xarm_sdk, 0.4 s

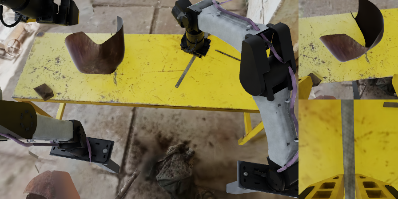R 415 -39 55, 24 -11 -96, -35 -94 2, 12. L 276 353 328, 50 0 -87, 1 -100 1, 94. Camera -116 -4 718, 42 15 -89, 17 -98 -8
right.set_servo_cartesian([415.4, -39.5, 55.1, 179.1, -15.4, -20.0])
right.set_gripper_position(106)
left.set_servo_cartesian([275.8, 353.2, 327.9, 179.6, -29.8, 0.8])
left.set_gripper_position(850)

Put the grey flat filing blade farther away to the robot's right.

right.set_servo_cartesian([439.4, -71.4, 53.5, 180.2, -15.5, 2.3])
right.set_gripper_position(0)
